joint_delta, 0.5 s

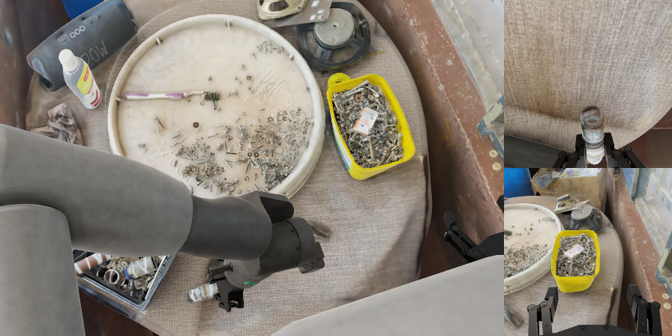R joints -84 10 7 -136 11 -18 -2, 212 -267 222, 95 1 -31, 1 -100 0, 72. L joints -88 -1 136 -99 -112 62 25, 236 99 42, 0 34 -94, -100 0 0, 18. Camera 124 73 915, 32 -9 -94, -28 -96 0

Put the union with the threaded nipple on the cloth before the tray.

L538503497526521510507482
